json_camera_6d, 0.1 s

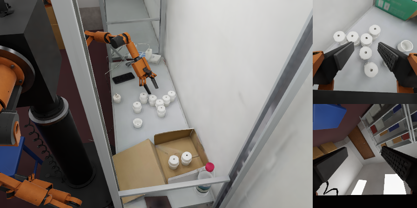R -630 328 959, -96 -17 21, -25 24 -94, 73. L -19 -80 1303, 43 84 33, -64 54 -54, 54. Camera 1008, 1 -69 -72
{"right": {"position": [-0.630, 0.328, 0.959], "rotation": [-0.111, 0.955, 0.274, -0.252, 0.240, -0.937], "gripper": 0.073}, "left": {"position": [-0.019, -0.080, 1.303], "rotation": [0.633, -0.020, -0.774, -0.643, 0.544, -0.539], "gripper": 0.054}}

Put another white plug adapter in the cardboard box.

{"right": {"position": [-0.630, 0.327, 0.959], "rotation": [-0.111, 0.955, 0.274, -0.252, 0.239, -0.938], "gripper": 0.073}, "left": {"position": [-0.019, -0.083, 1.305], "rotation": [0.635, -0.017, -0.772, -0.642, 0.545, -0.540], "gripper": 0.055}}
